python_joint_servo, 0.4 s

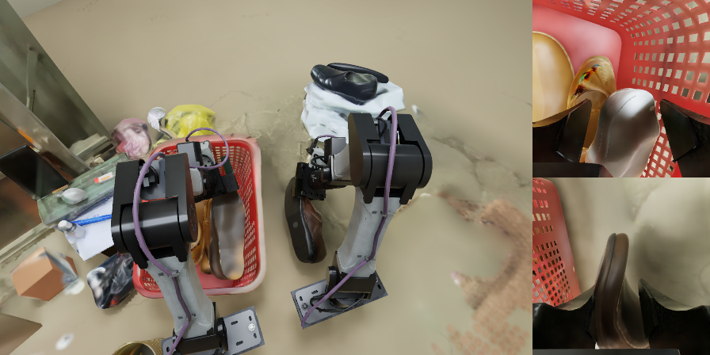R joints -21 114 38 7 -28 5, 301 -177 110, 46 33 -83, -23 -85 -47, 42. L joints -9 119 54 6 16 -9, 386 37 132, 45 -35 -82, -15 -94 31, 87. Camera -18 35 895, 46 -16 -88, -33 -95 0
right.servo_j([-0.363, 1.993, 0.665, 0.119, -0.492, 0.082])
right.gripper.move(0.042)
left.servo_j([-0.154, 2.072, 0.947, 0.097, 0.275, -0.158])
left.gripper.move(0.087)

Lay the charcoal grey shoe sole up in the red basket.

right.servo_j([-0.303, 1.884, 0.815, -0.239, -0.445, 0.002])
right.gripper.move(0.000)
left.servo_j([-0.109, 1.845, 1.018, -0.159, 0.459, 0.114])
